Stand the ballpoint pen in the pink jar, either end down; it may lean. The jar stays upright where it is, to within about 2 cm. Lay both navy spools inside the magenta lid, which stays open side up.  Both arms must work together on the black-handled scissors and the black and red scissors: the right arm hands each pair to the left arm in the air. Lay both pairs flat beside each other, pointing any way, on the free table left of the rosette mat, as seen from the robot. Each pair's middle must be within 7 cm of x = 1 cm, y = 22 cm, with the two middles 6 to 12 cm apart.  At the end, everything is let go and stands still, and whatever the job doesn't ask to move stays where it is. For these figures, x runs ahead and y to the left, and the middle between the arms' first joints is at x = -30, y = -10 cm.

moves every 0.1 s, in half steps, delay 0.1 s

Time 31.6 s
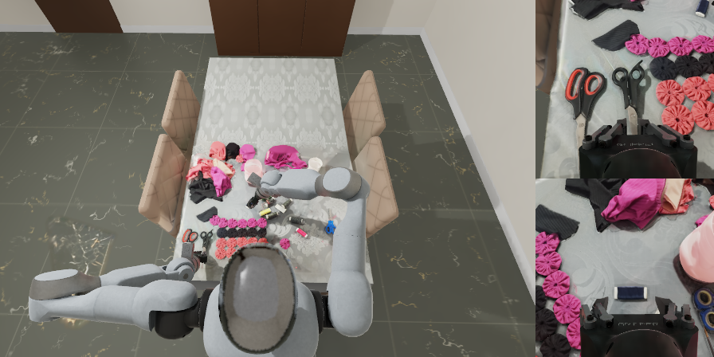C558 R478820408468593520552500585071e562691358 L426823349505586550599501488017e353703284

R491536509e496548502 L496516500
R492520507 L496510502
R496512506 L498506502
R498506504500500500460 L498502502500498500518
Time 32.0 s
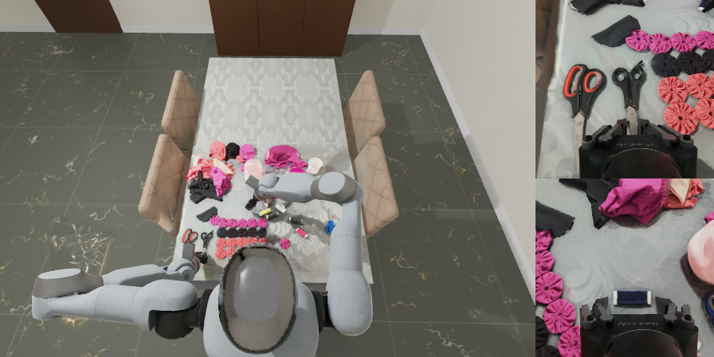C558 R477825409468593520552500585071e560698359 L426825349505586550599501488017e353704285

R500502502500500500460 L498502500500498500518
R502500502500500498460 L496502500500500500515
R502500502502500498460
R502500502502500500460 L496502500
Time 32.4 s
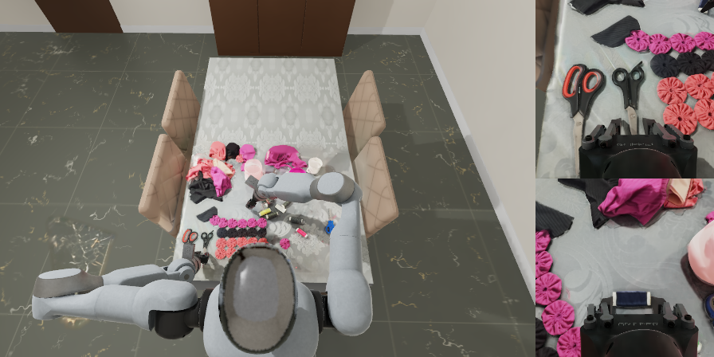C558 R477826409469593520552500585056e560698359 L426825349505586550599501488033e353704285

R502500500500500500460
hold
R502492502 L498492500
R500482502 L498484500
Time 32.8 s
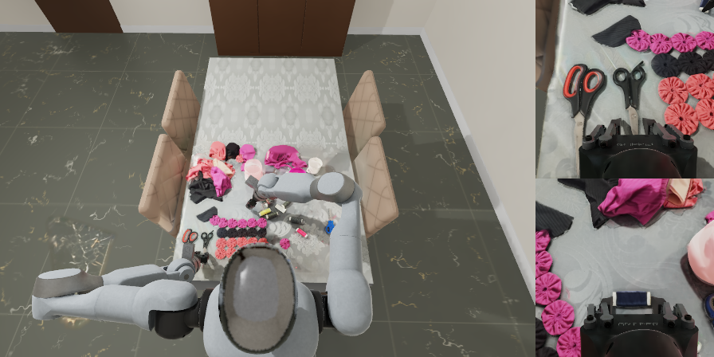C558 R477825409469593520552500585056e560698359 L426825349505587550599502488033e353703284

R498464500 L502466502
R498452500e522478497 L506454506
R498458502e520482497 L508458505
R498470500 L508468505
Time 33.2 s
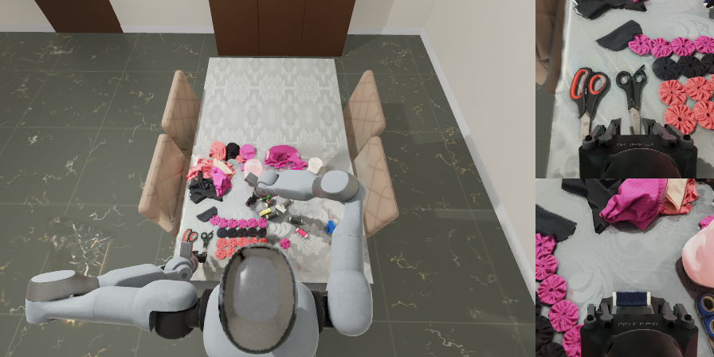C558 R477818410469593520552499585057e562694358 L425819349504587550599502488033e353700282

R498486498 L506482504
R498494500 L504490506
L502494504
L502494504
